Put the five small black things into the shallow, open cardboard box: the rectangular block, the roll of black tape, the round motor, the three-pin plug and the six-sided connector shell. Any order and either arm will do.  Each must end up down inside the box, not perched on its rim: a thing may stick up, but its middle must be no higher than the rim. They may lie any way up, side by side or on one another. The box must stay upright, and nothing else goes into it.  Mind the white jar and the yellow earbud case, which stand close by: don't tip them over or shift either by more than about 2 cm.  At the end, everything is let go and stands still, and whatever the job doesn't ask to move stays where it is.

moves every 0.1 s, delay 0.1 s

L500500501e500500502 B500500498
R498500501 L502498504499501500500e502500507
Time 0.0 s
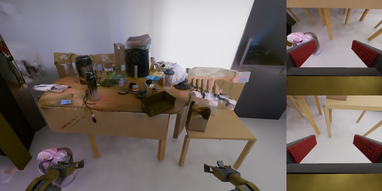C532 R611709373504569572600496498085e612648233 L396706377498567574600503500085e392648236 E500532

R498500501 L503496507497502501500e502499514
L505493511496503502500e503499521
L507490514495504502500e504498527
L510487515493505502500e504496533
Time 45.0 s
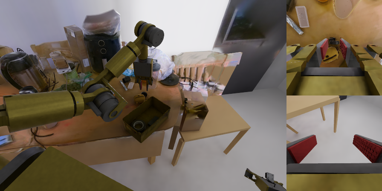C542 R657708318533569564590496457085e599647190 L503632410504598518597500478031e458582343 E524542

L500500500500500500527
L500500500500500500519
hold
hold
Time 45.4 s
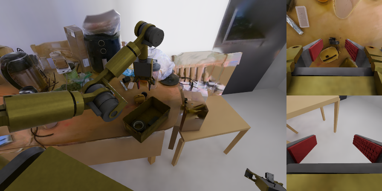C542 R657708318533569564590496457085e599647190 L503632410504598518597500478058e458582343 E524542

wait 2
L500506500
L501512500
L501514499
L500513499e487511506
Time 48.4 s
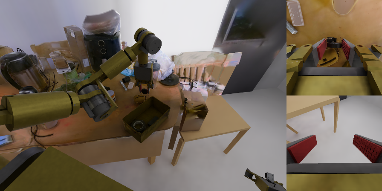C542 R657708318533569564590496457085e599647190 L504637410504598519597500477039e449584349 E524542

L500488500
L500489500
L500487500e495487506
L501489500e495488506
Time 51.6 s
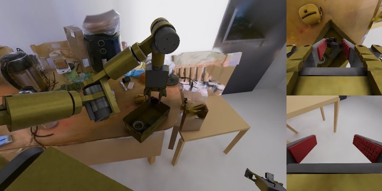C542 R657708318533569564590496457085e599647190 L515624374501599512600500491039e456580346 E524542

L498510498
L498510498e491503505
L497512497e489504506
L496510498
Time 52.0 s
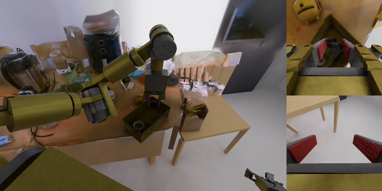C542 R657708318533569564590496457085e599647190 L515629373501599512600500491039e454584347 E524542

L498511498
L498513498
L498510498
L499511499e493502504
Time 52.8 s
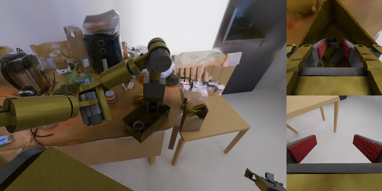C542 R657708318533569564590496457085e599647190 L513638371501599512600500491039e449588348 E524542

L500509500
L499504500
L499502500
L500501500500500500514
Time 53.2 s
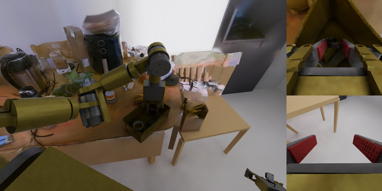C542 R657708318533569564590496457085e599647190 L513641371501599512600500491039e448590348 E524542

L500500500499500500512e498496503
L500500500500500500510
hold
hold
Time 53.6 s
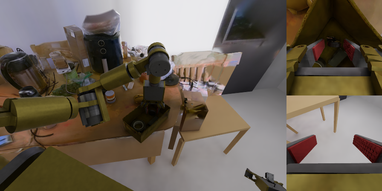C542 R657708318533569564590496457085e599647190 L513641371501599512600500491050e448590349 E524542

hold
hold
L500494501
L500488501
L500489500
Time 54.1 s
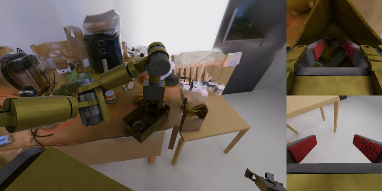C542 R657708318533569564590496457085e599647190 L513641371501599512600500491050e448589349 E524542

L501489500500500500509
L500487500500500500509
L500488500500500500508
L501488500
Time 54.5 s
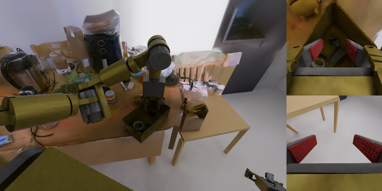C542 R657708318533569564590496457085e599647190 L513635372501599512600501491057e449586349 E524542

L501487500
L500489500
L500489500
L500487500
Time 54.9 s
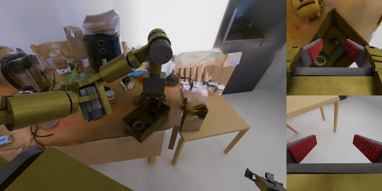C542 R657708318533569564590496457085e599647190 L513630372500599512600501491058e450583349 E524542

L501488500
L501488500
L500487500
L500489500
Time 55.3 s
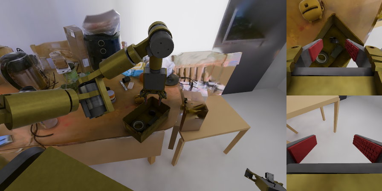C542 R657708318533569564590496457085e599647190 L513625372501599512600501491058e451579350 E524542

L500495500
hold
hold
hold
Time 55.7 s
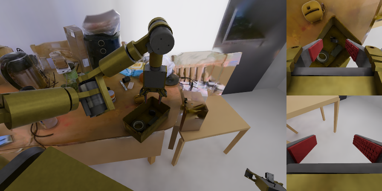C542 R657708318533569564590496457085e599647190 L513623372501599512600500491058e452578350 E524542

L500500501e499499500
L500500504499502499500e498500501
L500501509499504498500e496501502
L500502513499504498500e493502503
L498503517499505497500e491502504
L497503521499507496500e489504505
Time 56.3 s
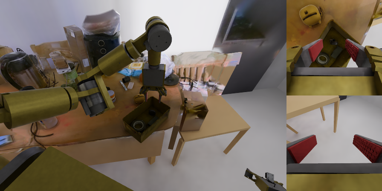C542 R657708318533569564590496457085e599647190 L514623375504599510599497484058e450578351 E524542

L496503525499508496500e488504505
L495504528500508495500e486504505
L493504531501509494500e484506506
L490504534502510494500e483505506
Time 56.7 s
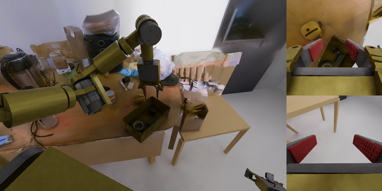C542 R657708318533569564590496457085e599647190 L512624386513599509595490471058e445579353 E524542

L488503537502510495500e483504506
L485503539503510495500e483503505
L483503541505510494500e481506505
L480503542506510494500e481506505
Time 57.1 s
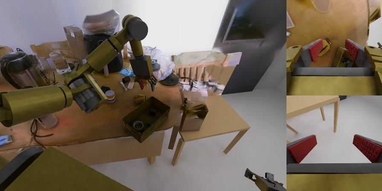C542 R657708318533569564590496457085e599647190 L508625402523597511588484454058e438581355 E524542

L477503542506509495500e481504504
L475502542507509496500e482503504
L473502541508509497500e482503503
L471502540508508497500e483503503
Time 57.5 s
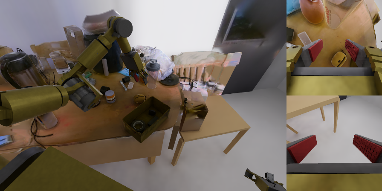C542 R657708318533569564590496457085e599647190 L499626420532593516578484439058e430583357 E524542

L470502538508508498500e483502502
L470501535508507499500e484502502
L471501532508506499500e485502501
L472501529508506500500e486503501
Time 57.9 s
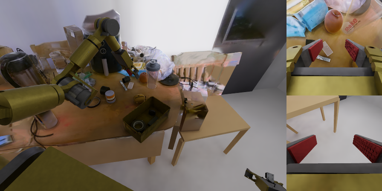C542 R657708318533569564590496457085e599647190 L487626436537590523569490428058e423584358 E524542

L474501525507505500500e488502501
L477500521506504500500e490502500
L481501516505503500500e492501500
L487501511503502500500e494501500
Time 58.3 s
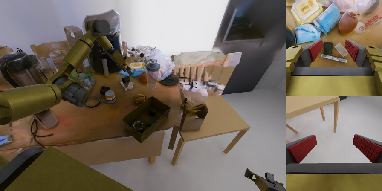C542 R657708318533569564590496457085e599647190 L477627446539587530563498422058e418585358 E524542

L492501506e497499500
L497500503e499499500
hold
hold
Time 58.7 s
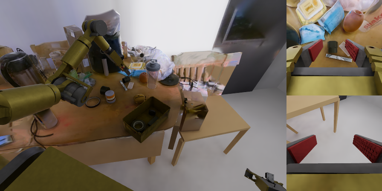C542 R657708318533569564590496457085e599647190 L474627449540587530562499422058e417586358 E524542

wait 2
L498506500
L497512501
L498510501
L498509500501500501500
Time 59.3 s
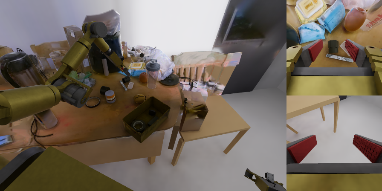C542 R657708318533569564590496457085e599647190 L474630449540587531562499422058e416587358 E524542

L497512500
L498510500
L499511500
L500513501
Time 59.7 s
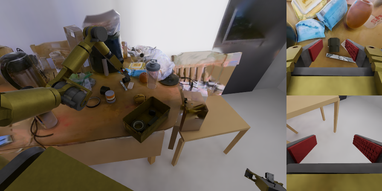C542 R657708318533569564590496457085e599647190 L473634449539587531562500422058e416590357 E524542

L500510500
L500510500500499500500
L500512500
L500510499
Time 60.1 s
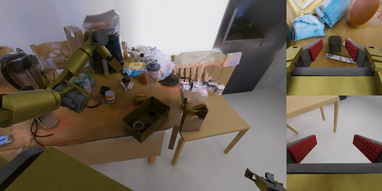C542 R657708318533569564590496457085e599647190 L472639449539587532563501422058e415593356 E524542

L500509499
L500510500
L500509500
L499506500
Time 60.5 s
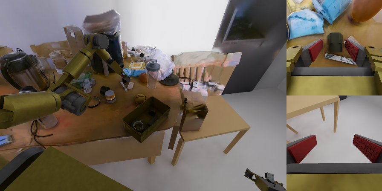C542 R657708318533569564590496457085e599647190 L472642450539587532563501422058e415595355 E524542

L500503500
L500502500500500500494
L500501500500500500494
L500500500500500500488
